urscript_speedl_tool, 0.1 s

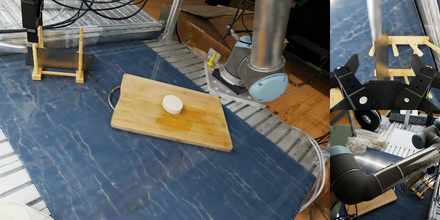R -246 325 577, 0 100 0, -25 0 97, 88. Camera 449, 18 63 76, 96 -28 0

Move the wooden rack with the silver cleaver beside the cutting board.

speedl(in_tool([0.001, -0.003, 0.024, -0.01, -0.02, 0.00]), a=5)
rq_move(4)
